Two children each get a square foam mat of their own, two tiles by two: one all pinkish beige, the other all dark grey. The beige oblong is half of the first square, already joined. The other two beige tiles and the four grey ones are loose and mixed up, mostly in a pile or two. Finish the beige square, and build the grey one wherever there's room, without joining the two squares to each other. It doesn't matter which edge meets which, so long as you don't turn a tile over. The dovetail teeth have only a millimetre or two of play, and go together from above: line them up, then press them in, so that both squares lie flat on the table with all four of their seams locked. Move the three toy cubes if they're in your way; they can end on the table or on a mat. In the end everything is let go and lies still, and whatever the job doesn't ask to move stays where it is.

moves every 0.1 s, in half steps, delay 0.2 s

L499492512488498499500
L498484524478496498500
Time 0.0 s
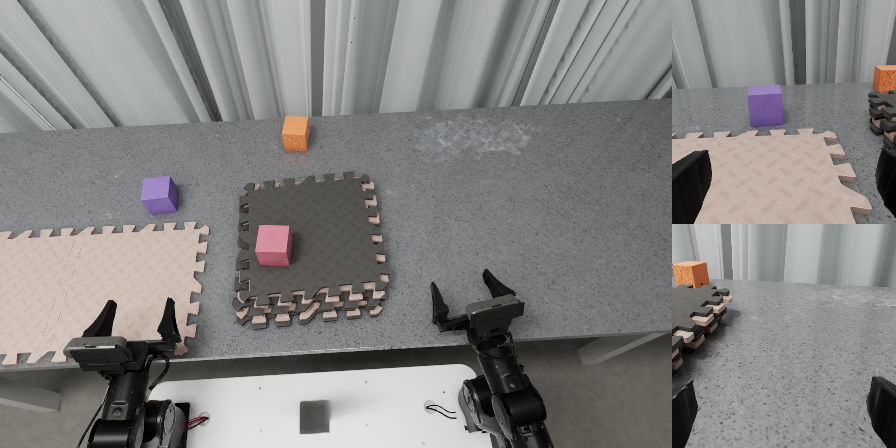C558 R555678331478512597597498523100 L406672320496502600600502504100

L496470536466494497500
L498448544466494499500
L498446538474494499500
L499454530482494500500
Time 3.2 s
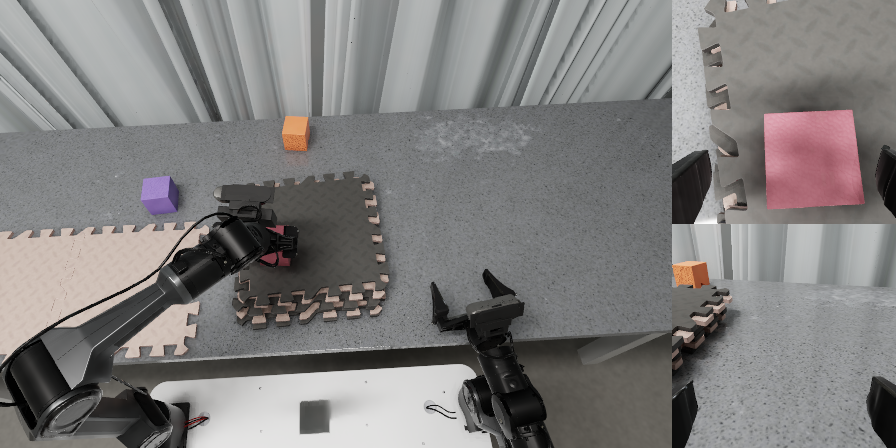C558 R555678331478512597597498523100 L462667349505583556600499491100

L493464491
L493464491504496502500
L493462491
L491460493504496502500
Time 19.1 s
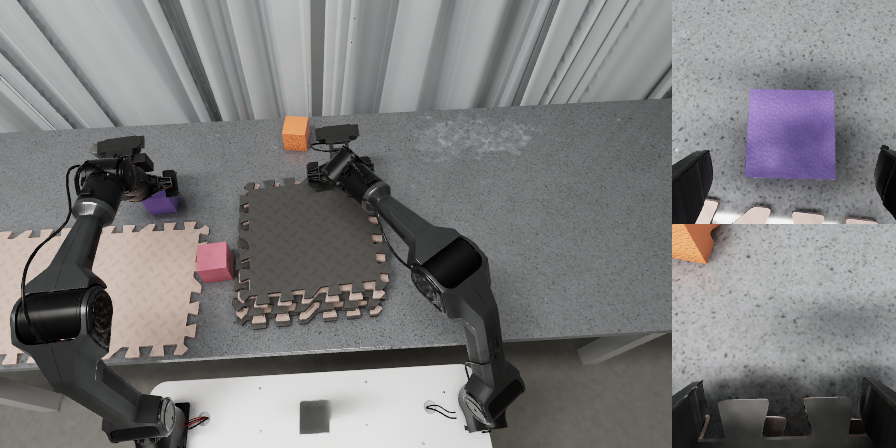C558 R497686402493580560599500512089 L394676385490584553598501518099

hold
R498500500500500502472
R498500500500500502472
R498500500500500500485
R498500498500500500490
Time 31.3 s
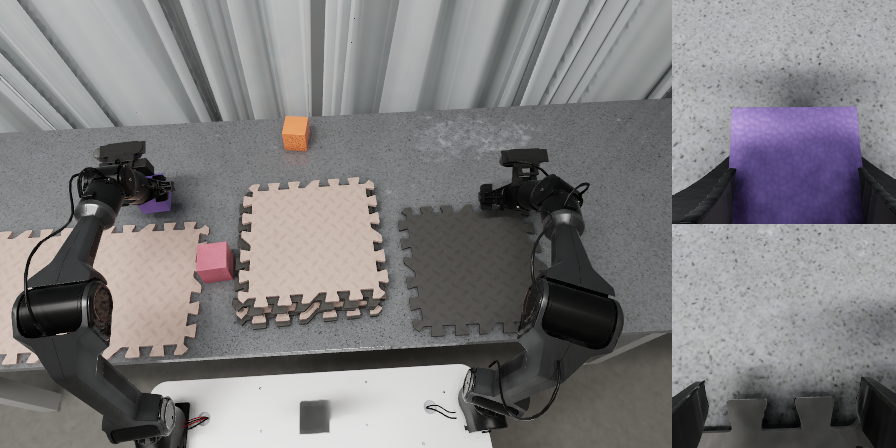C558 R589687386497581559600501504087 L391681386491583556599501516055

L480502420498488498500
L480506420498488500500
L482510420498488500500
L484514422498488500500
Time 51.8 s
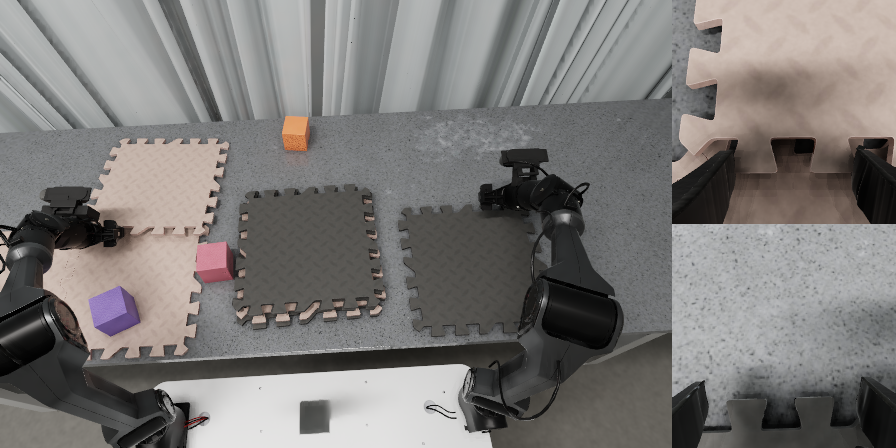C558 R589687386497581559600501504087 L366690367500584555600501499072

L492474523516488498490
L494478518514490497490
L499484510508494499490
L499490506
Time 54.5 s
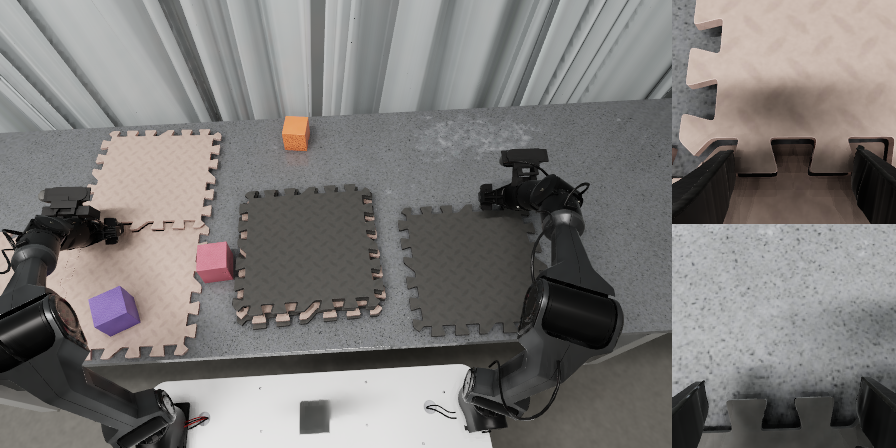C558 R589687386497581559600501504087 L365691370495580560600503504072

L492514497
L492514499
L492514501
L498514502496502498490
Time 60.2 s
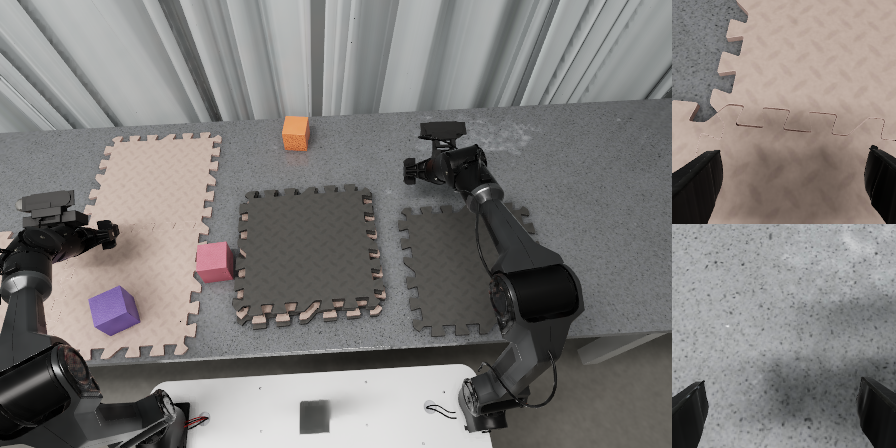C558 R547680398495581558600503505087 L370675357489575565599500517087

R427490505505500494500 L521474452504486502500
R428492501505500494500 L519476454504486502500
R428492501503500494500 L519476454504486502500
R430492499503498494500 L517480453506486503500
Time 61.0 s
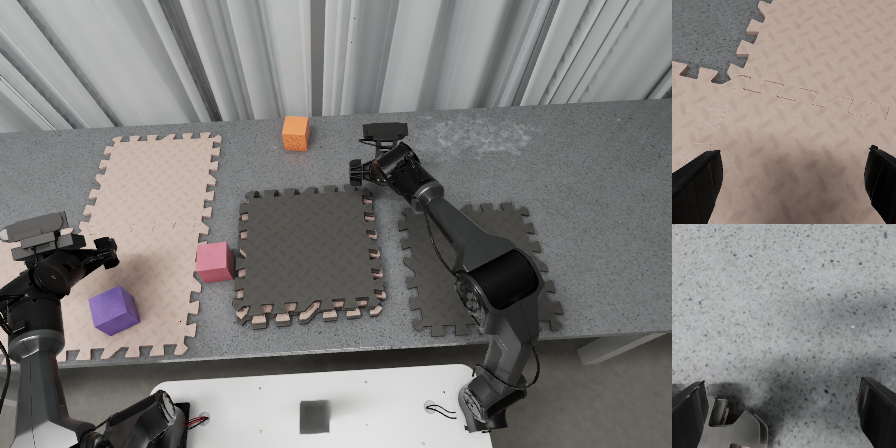C558 R518680397493581558600504507087 L379664341478568570595498531087

R468490495507500493500 L501498474502490504500
R474490495507500493500 L500500478500490504500
R470490495507500493500 L504498478499490506500
R484488500507500491500 L497500488497492506500
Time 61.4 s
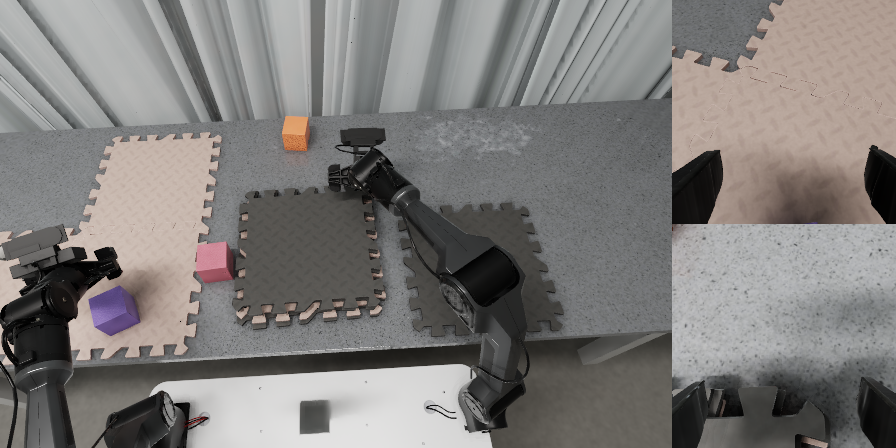C558 R507682395493582557600504507087 L383661334474565571593497537087

R490488501507500491500 L493502491497494506500
R494488501507500491500 L493504493497494506500
R496486502507500491500 L492506495497496506500
R498486502509500491500 L490506497497496508500
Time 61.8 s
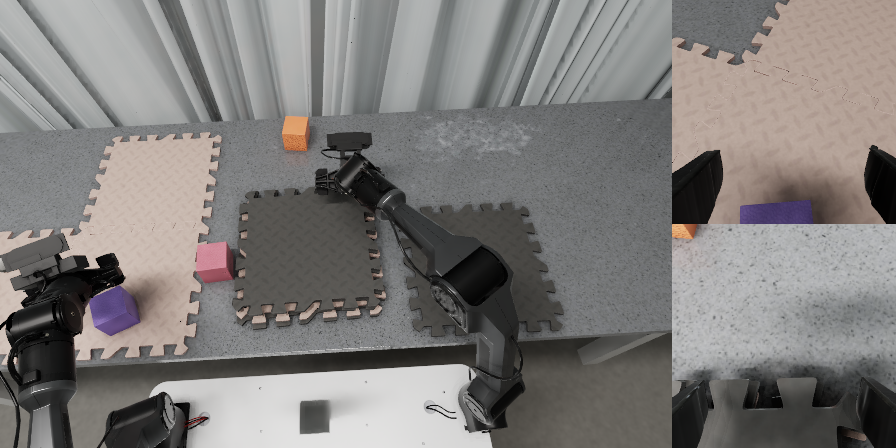C558 R501683393492582557600504507087 L385660330471564571591496541087

R500486502509500491500 L490504499497496508500
R502484504509500491500 L490504499497496508500
R502484504507500491500 L490504501497496508500
R504484504507500491500 L490504501495496508500
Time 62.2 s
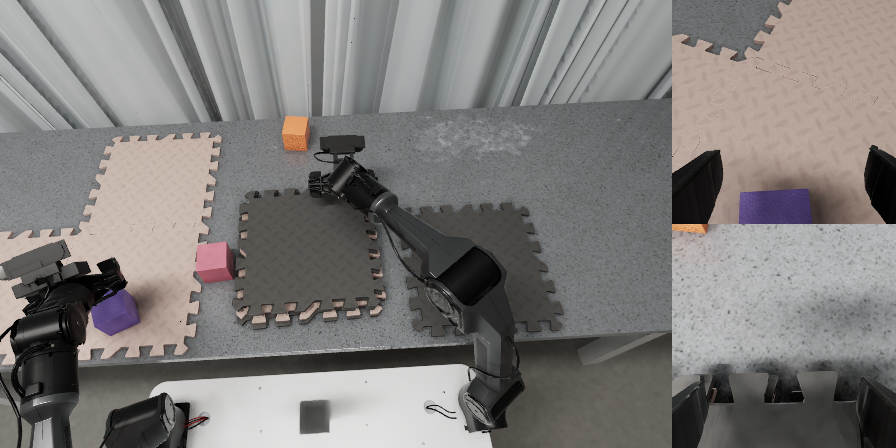C558 R498683392492582557600504507087 L386660327469563572590496543087

R510482505507500491500 L487504505495496508500
R513482507509500491500 L485504509495498508500
R517480510509500491500 L483504510495498508500
R519480510509500491500 L483506512493500509500
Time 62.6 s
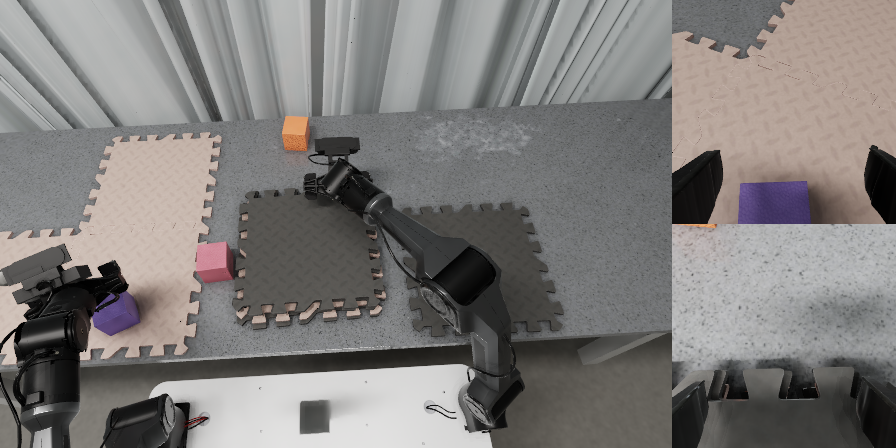C558 R495684391492582557600504507087 L387660326468562571590495544087

R519480510509500491500 L485506513493500509500
R519482510509500491500 L485506513493500509500
R515484508507500493500 L487502511495500508500
R512486503 L491502511
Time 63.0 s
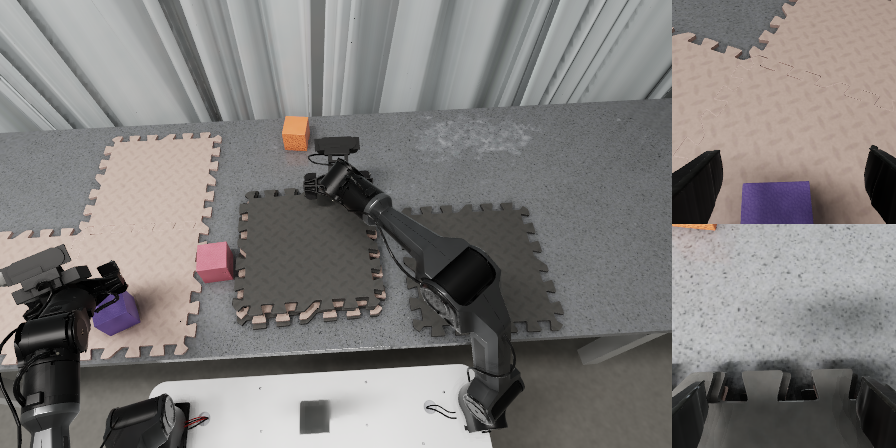C558 R496684392493581558600503507087 L386660326467562571590497544087

R508490501 L495500510
R504492500 L497496506
R502496500 L500496502
hold
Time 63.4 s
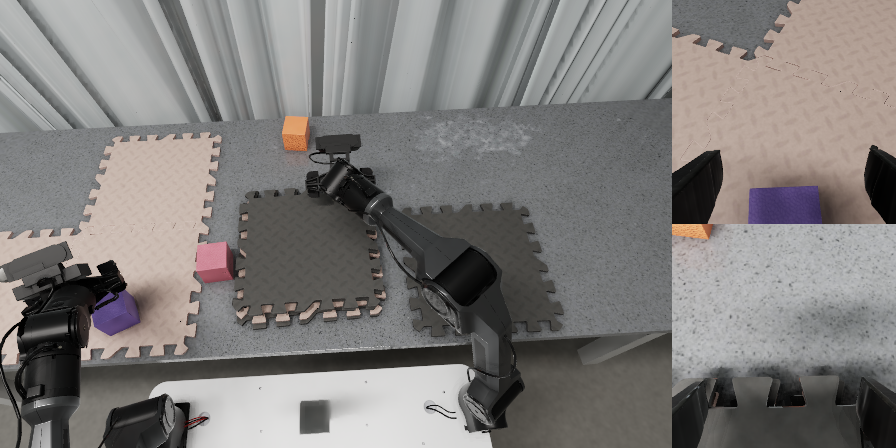C558 R497682392495580560600500507087 L385661327466563570590500544087

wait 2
R499510508
R498518516
R498526520
R498530522
R498526522
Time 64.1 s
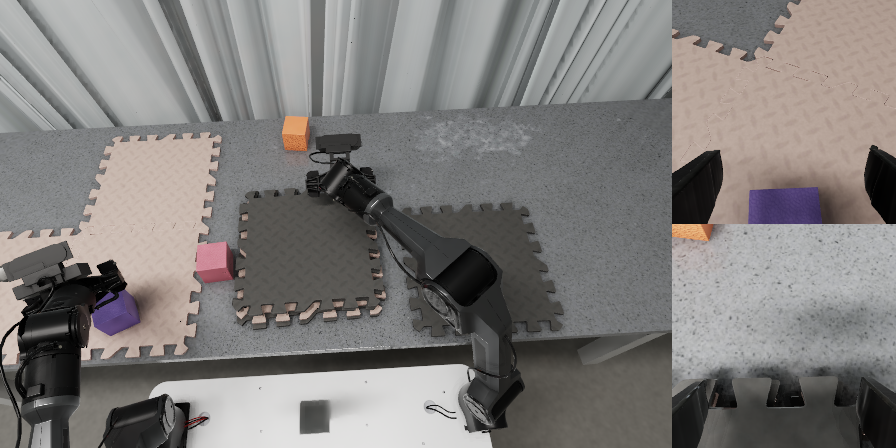C558 R497682393496580559600500507087 L385660327466563570590500544087

R496522518
R497522514
R499524510
R499528508
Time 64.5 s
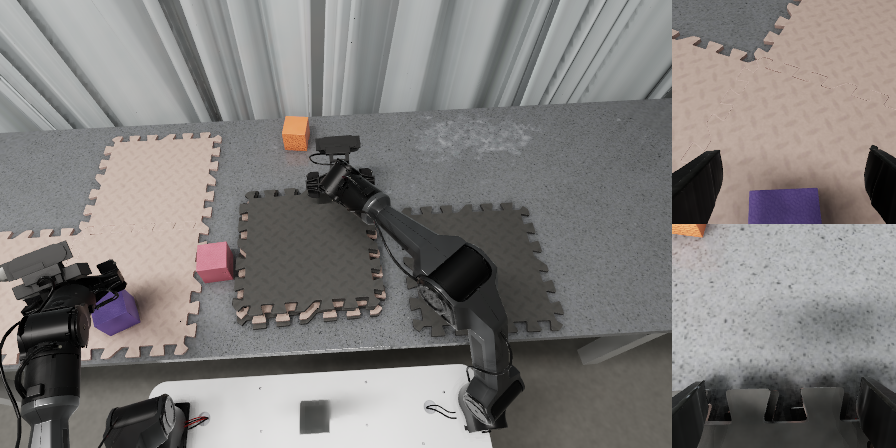C558 R497686395496580560600500507087 L385660327466563570590500544087

R501528506
R501522506
R501518506
R501514506
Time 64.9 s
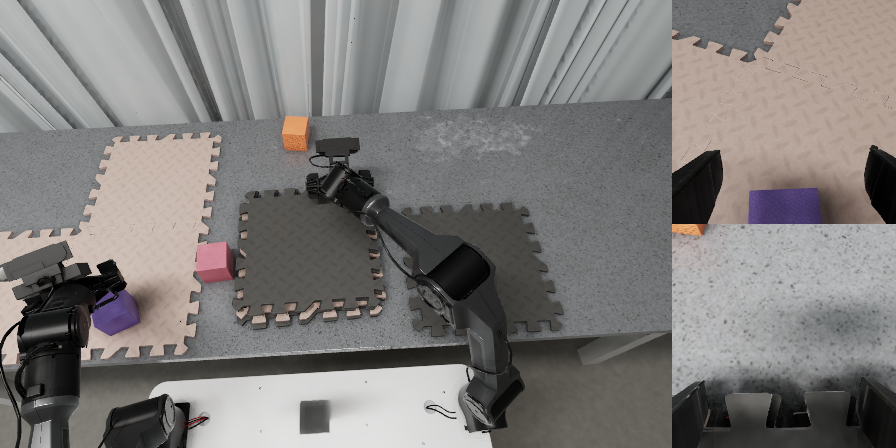C558 R497687395495580560600500507087 L385660327466563570590500544087

R501514506
R502514504
R502512504
R502508502
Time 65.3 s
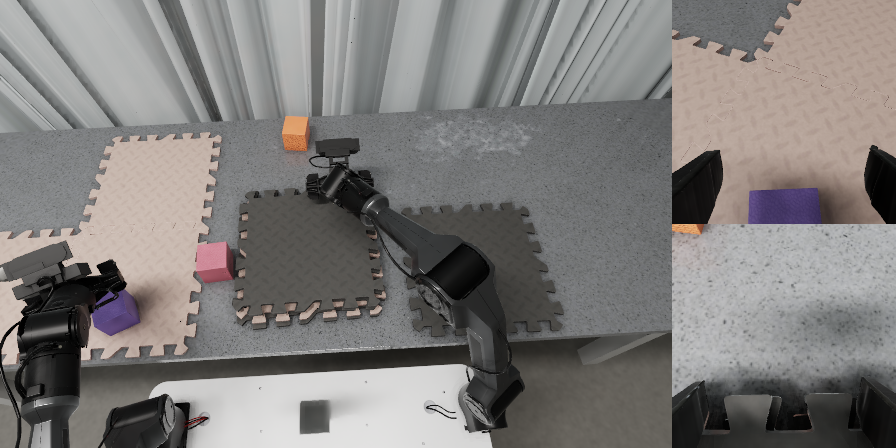C558 R497688395495580560600500508087 L385660327466563570590500544087

hold
hold
hold
hold
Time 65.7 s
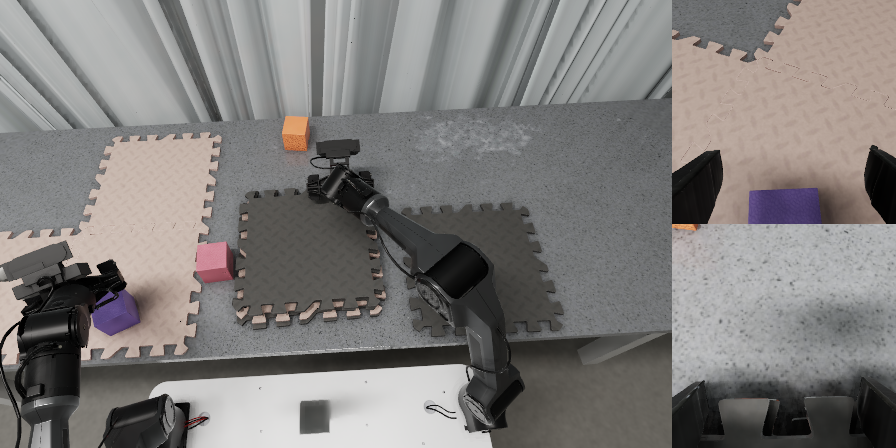C558 R497689396495580560600500507087 L385660327466563570590500544087

R500500500500500500474
R500500500500500500474
R500500500500500500485
R500500500500500500490
R500500500500500500490
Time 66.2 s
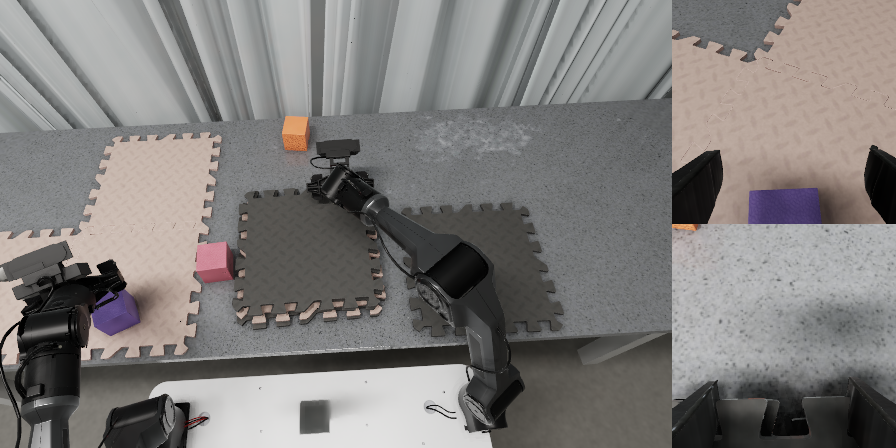C558 R497689396495580560600500507072 L385660327466563570590500544087

R500500500500500500490
R500490500
R500482498
R500470498
R500456498
R500462498
R498472498
R498482496
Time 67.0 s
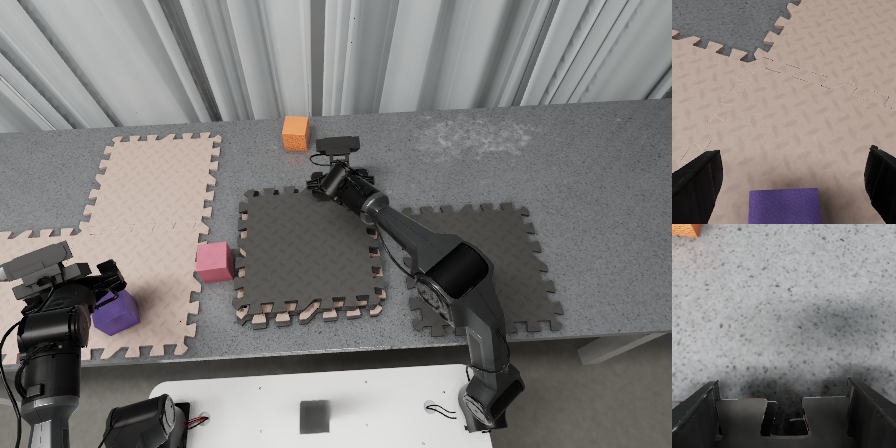C558 R497686396496580560600499508071 L385660327466563570590500544087

R498482498
R498484498
R498484498
R498486498
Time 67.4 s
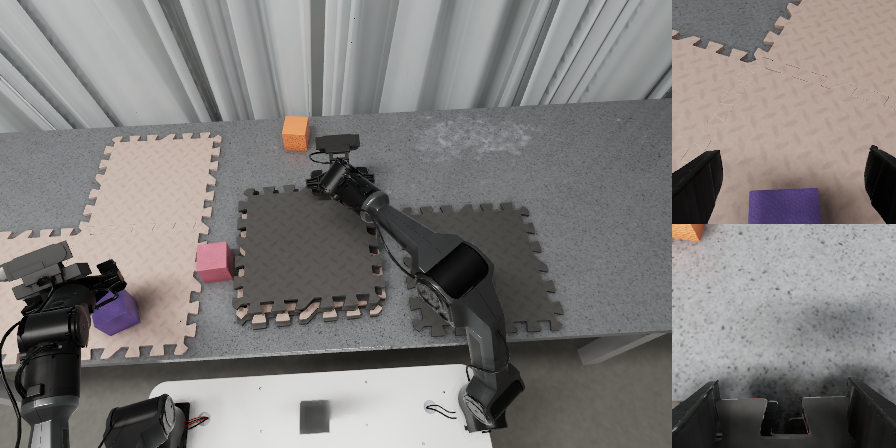C558 R497686396496580560600499508071 L385660327466563570590500544087

R500490498
R500492500
R500496500
hold
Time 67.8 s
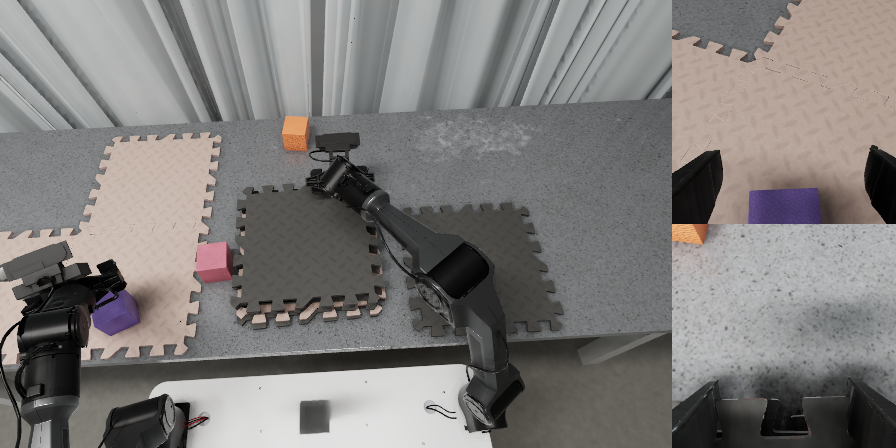C558 R497685396496580559600500507071 L385660327466563570590500544087

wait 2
R513498507
R525494513
R548488523502502500490
R563486530
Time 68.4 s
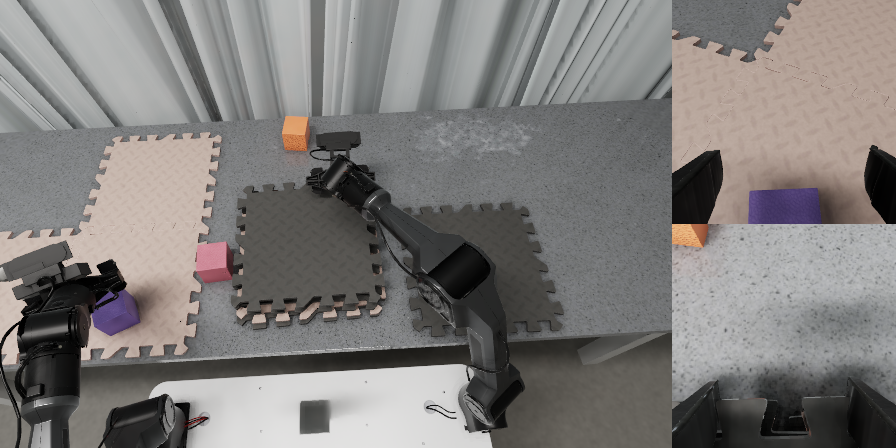C558 R499684397496580560600500507071 L385660327466563570590500544087

R573488533
R575492534500502500490
R575494532
R573496529500502500490
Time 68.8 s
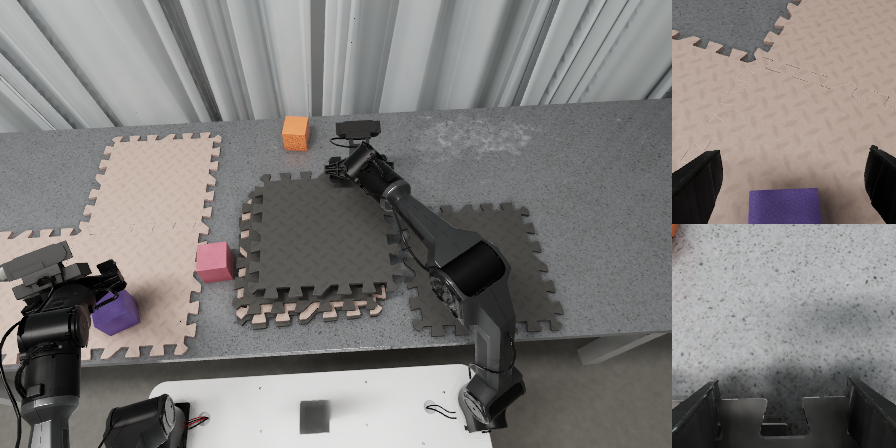C558 R509680401497580560600500505071 L385660327466563570590500544087

R574496527
R572496525502502502490
R572496523502504502490
R572496523
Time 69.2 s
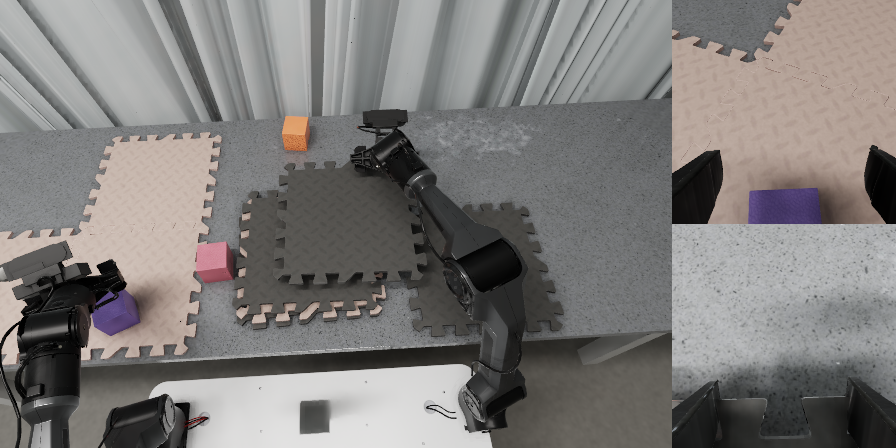C558 R525678406499580560600499502071 L385660327466563570590500544087

R574498522502504502490
R574498520502504502490
R575500516502506502490
R575500516502506504490
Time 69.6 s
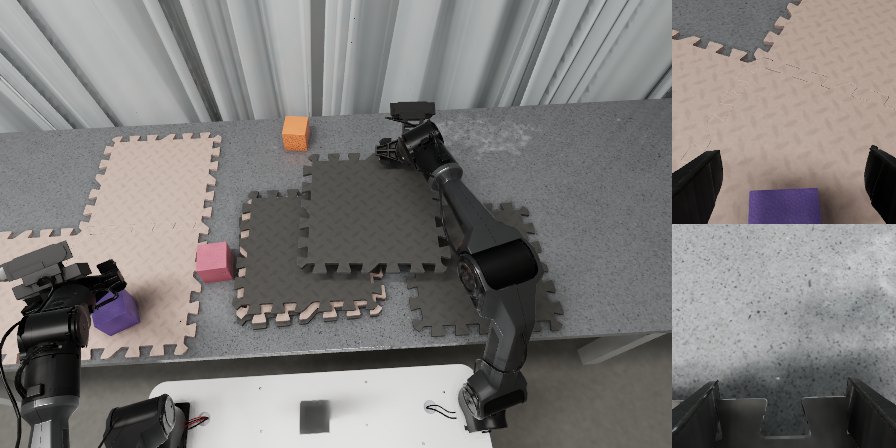C558 R539676409502580560600499498071 L385660327466563570590500544087

R573502513502506504490
R573502511502506504490
R573502509502508504490
R573504509502508504490
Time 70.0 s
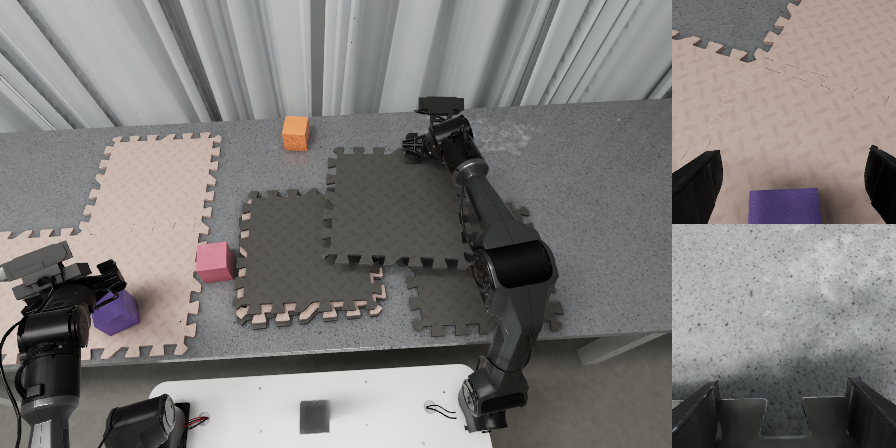C558 R553675411505580559600499493071 L385660327466563570590500544087

R576504508504510504490
R576506504504510504490
R574506501504510504490
R574506501504510504490
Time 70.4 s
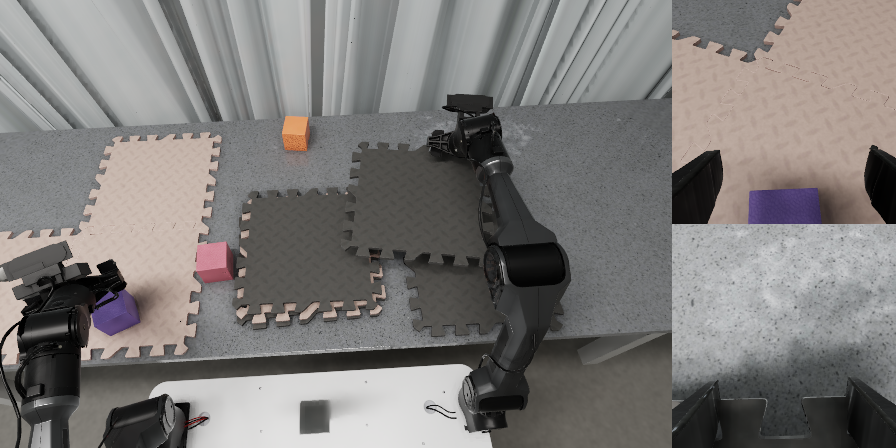C558 R566675411509581559599499487071 L385660327466563570590500544087

R572506499504512504490
R575506497504512504490
R573506493504512504490
R573506493506514505490
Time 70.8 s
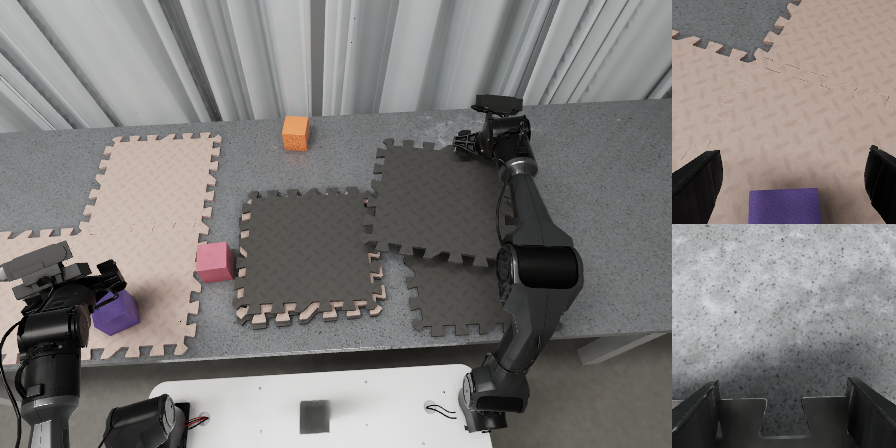C558 R580674409513581558598498480072 L385660327466563570590500544087

R573508491506514505490
R573510489506514505490
R574510487504514504490
R572510485506516505490
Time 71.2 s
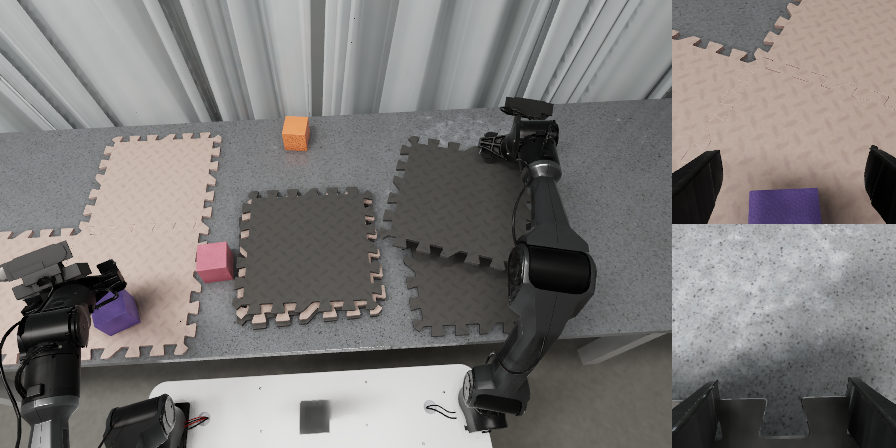C558 R594674406518580557596498472072 L385660327466563570590500544087

R572510483506518505490
R570510481506518505490
R570510479506518505490
R571510477506518505490
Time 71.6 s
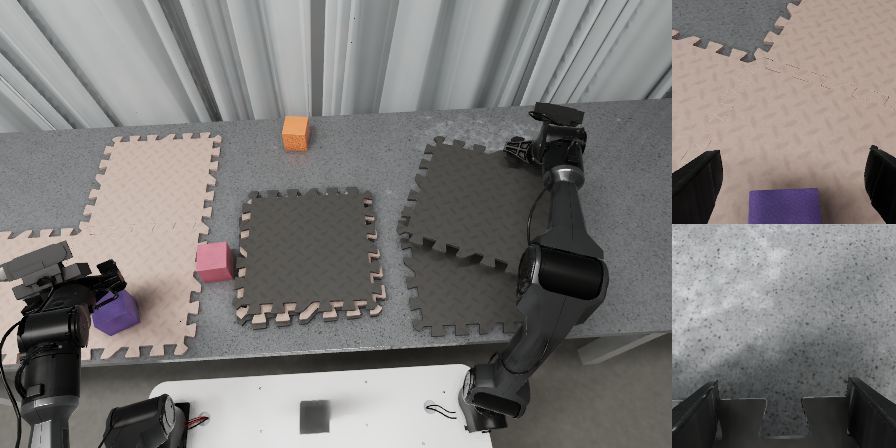C558 R608675401524580554593498463072 L385660327466563570590500544087

R571510475506520505490
R571510473506520505490
R569512471506520503490
R569512469506522503490
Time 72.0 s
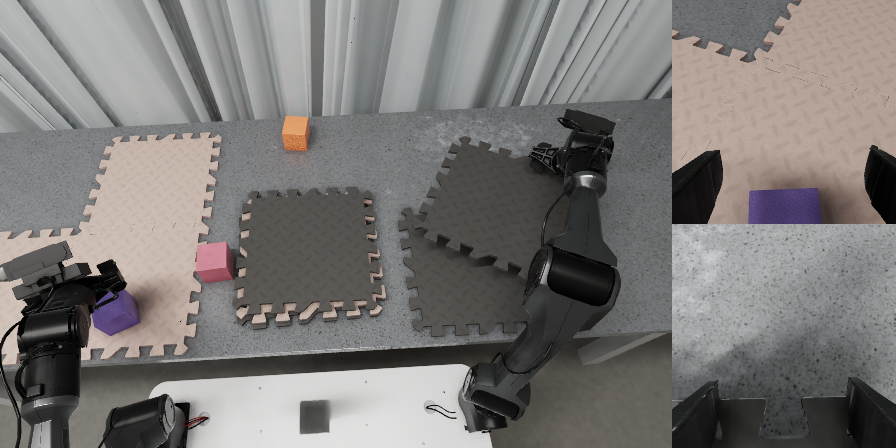C558 R620675395529581552588498453072 L385660327466563570590500544087

R570512467506524503490
R570512465506524503490
R568514461506524503490
R566514458506524501490
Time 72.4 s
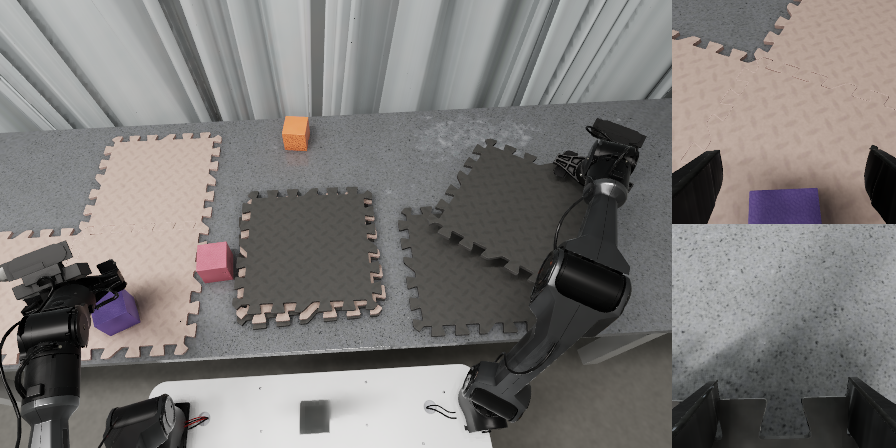C558 R634676386536581547581499441072 L385660327466563570590500544087

R567516456506526501490
R565516456506526501490
R563518454506526501490
R563518452506526501490
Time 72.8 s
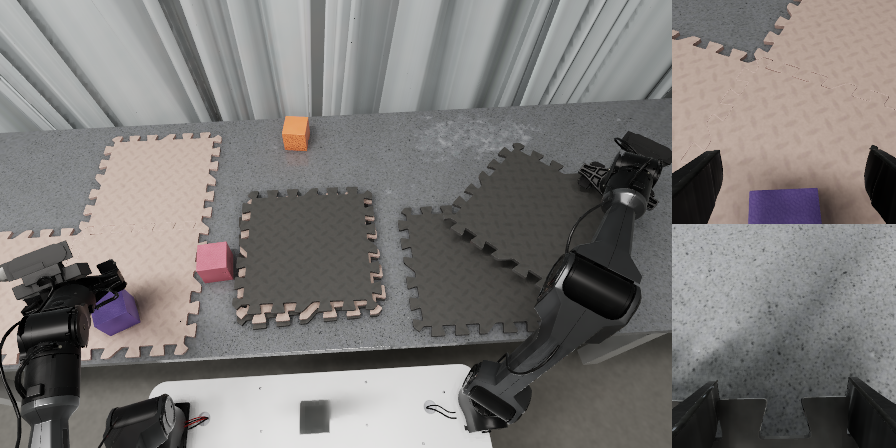C558 R643676378542580542573498431072 L385660327466563570590500544087

R561520450506528501490
R560520448506528501490
R558520447506528501490
R556522445506528501490
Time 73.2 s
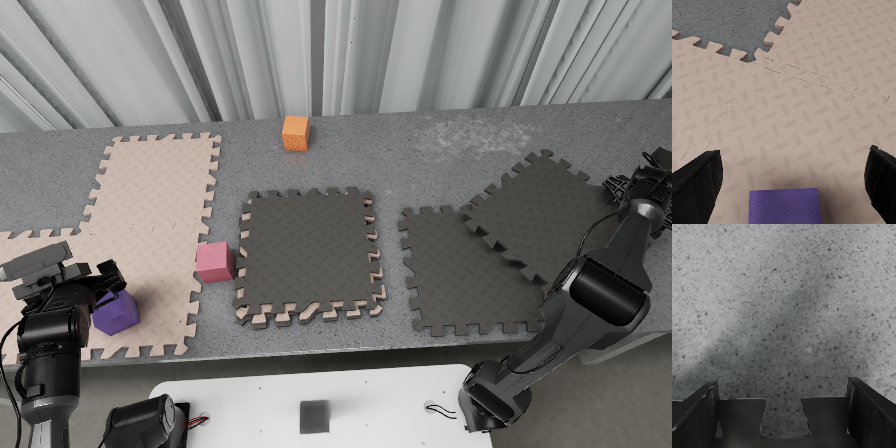C558 R654678368548580536561499421072 L385660327466563570590500544087

R554524443504530500490
R552526439504530500490
R550526441504530500490
R549530437504530500490
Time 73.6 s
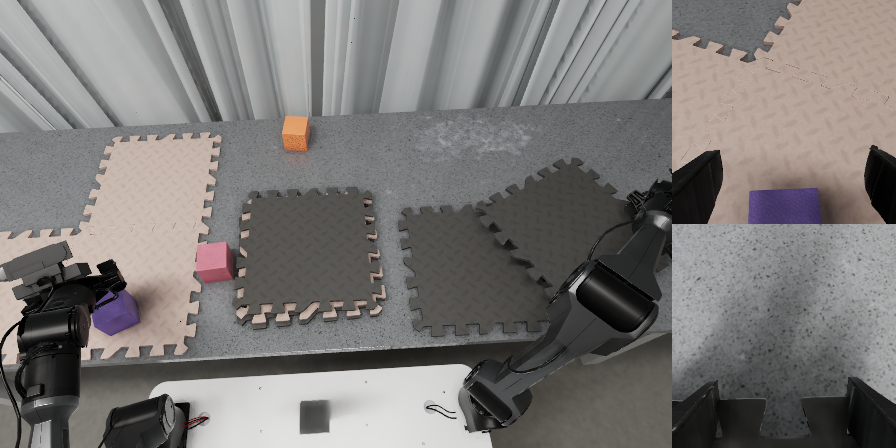C558 R663680357554580528547499412072 L385660327466563570590500544087

R547532436504532500490
R545536436502530500490
R538536440502528500490
R533536449502524500490
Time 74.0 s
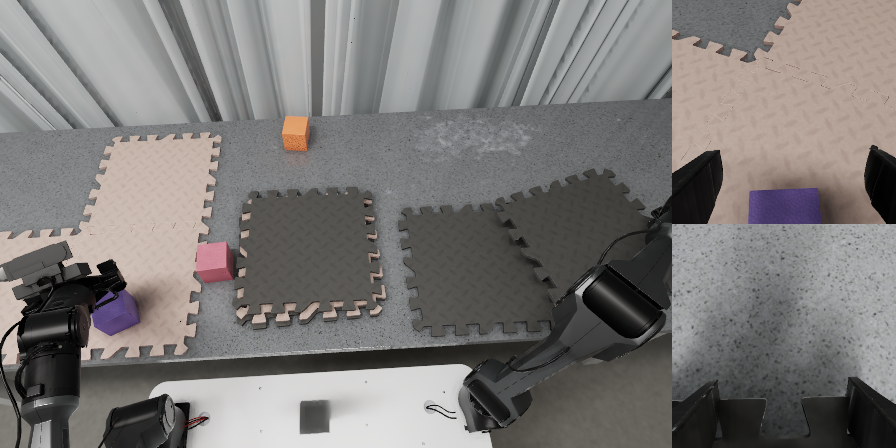C558 R671682344559579517527500404072 L385660327466563570590500544087

R526538458502520502490
R518534478500512502490
R514534483500510502490
R512534485500510502490
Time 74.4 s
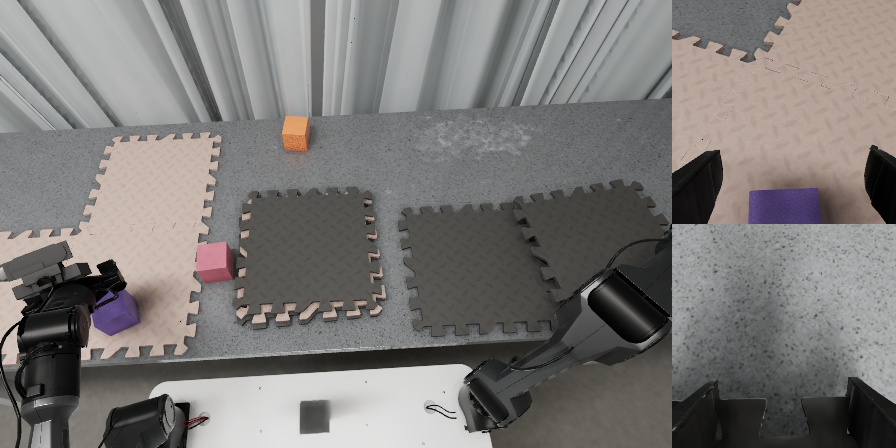C558 R675683335561578510515501401072 L385660327466563570590500544087

R510534483500510502490
R510532485500508504490
R509532487500506504490
R509532489498506504490
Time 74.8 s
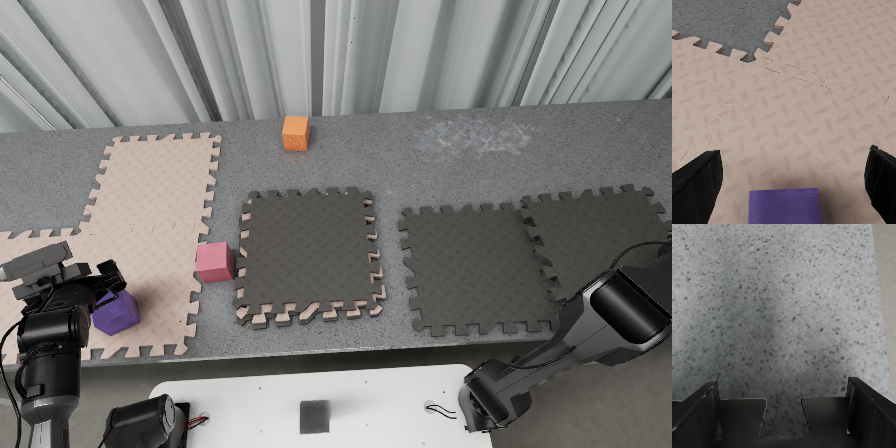C558 R677684332562578506509501400072 L385660327466563570590500544087

R507532489498506502490
R507532489498506502490
R505530492
R504528498
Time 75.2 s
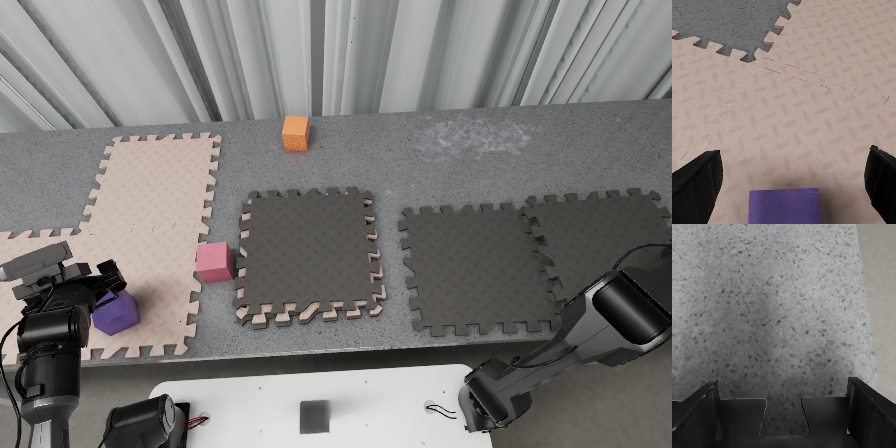C558 R678685329562578504505501400072 L385660327466563570590500544087

R502526504
R501526506
R501526506
R502526504
R500522504
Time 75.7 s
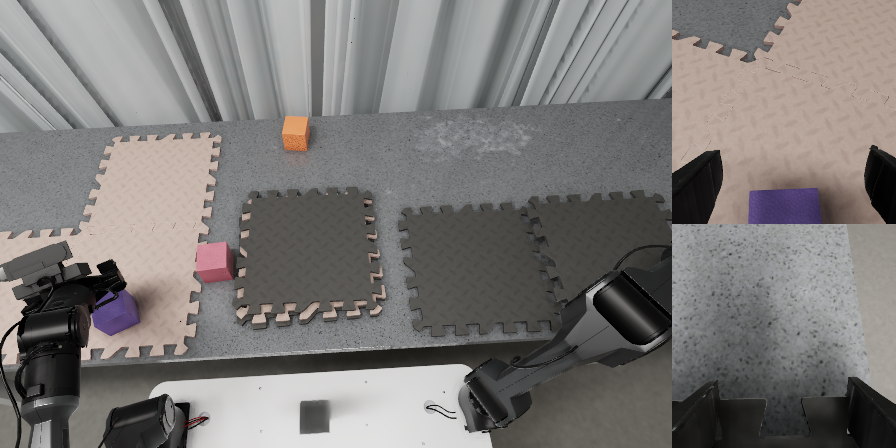C558 R678686328563578503504501400072 L385660327466563570590500544087

R500514504
R498506502
hold
hold
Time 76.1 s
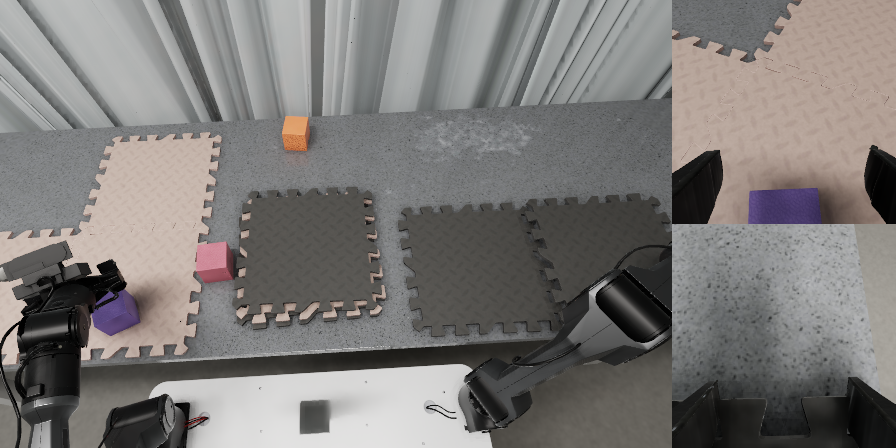C558 R679689329562579503504500400072 L385660327466563570590500544087

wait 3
R501502506
R503504510498500500490
R501504508498504498490
R499502508498506498490
R502498504
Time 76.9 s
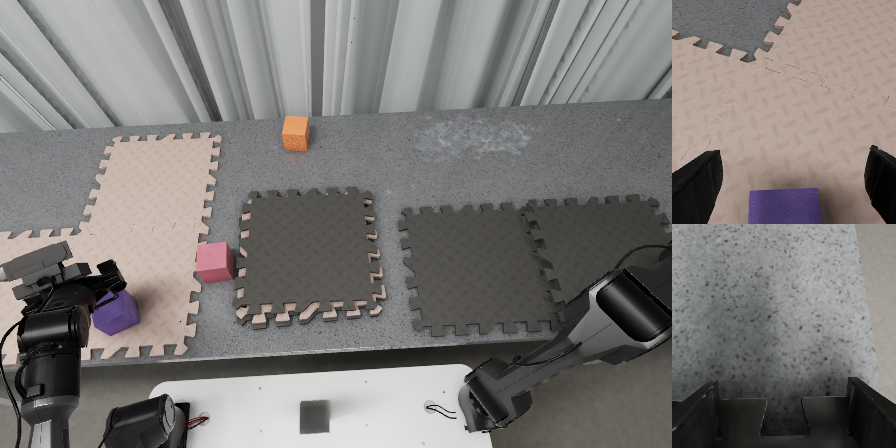C558 R679690329562579502504500400072 L385660327466563570590500544087

R502500500498502498490
R504500498498498498490
R506500499498494498490
R504502500498492500490
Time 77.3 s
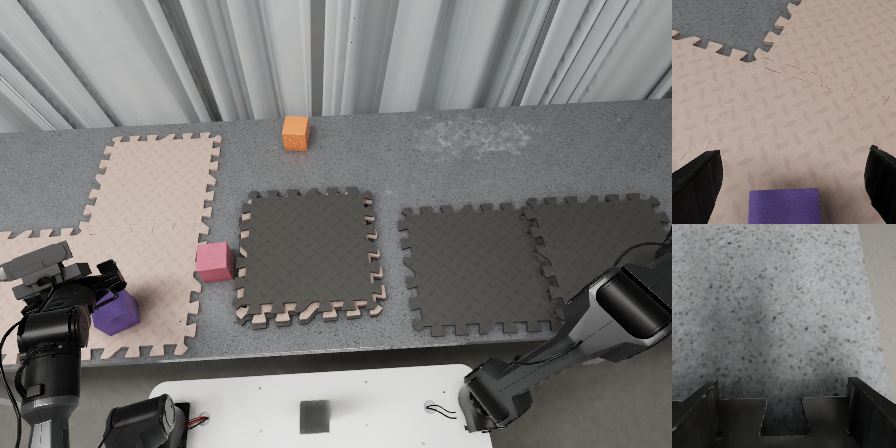C558 R679690330563578501502500400072 L385660327466563570590500544087

R500502500498492500490
R496504498498498500490
R494504495500502500490
R495500493500506498490
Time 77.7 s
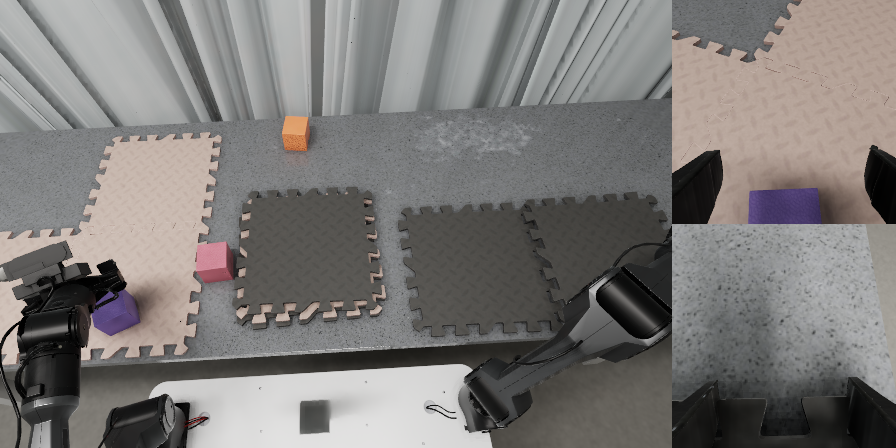C558 R679690331563577503505500400072 L385660327466563570590500544087

R496496496500508496490
R500496496500506498490
R502498498
R504500498500498500490
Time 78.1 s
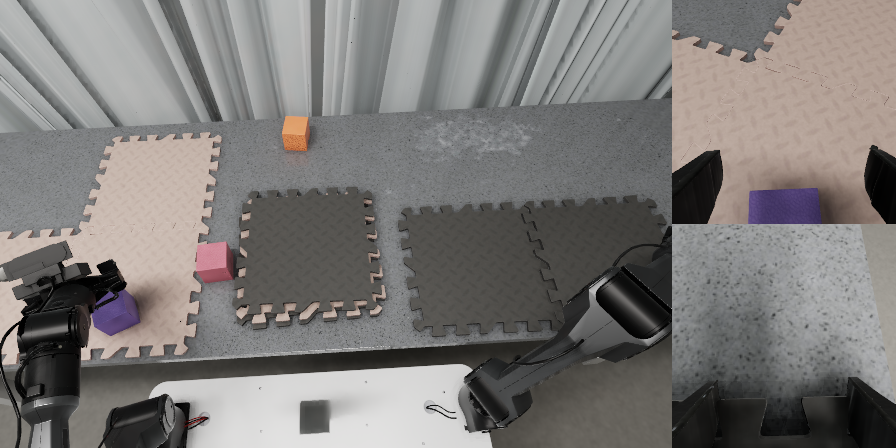C558 R679691330564577501503499400072 L385660327466563570590500544087

R506502501500494500490
R504504500500494502490
R500508500500494504490
R498512496500500504490
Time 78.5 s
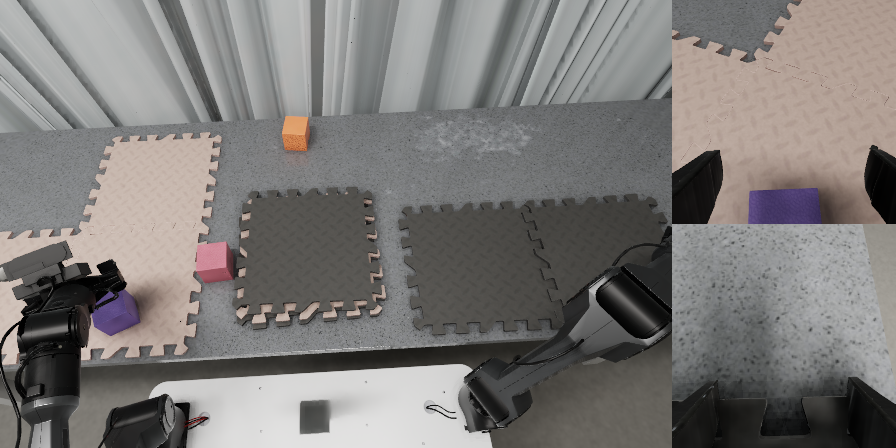C558 R679691331565576503505500400072 L385660327466563570590500544087

R498512496
R496514496500504504490
R496514496500504504490
R498514496500504504490
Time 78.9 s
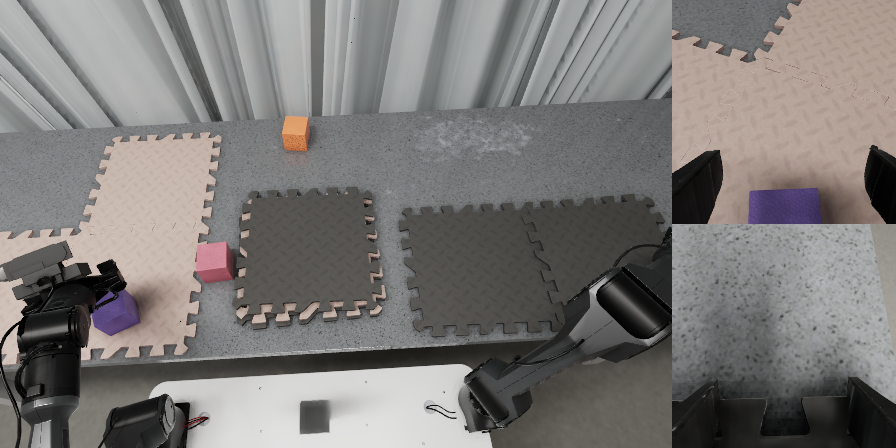C558 R679692331564577504506500400072 L385660327466563570590500544087

R498516496499502506490
R498516496
R498512496
R500508496
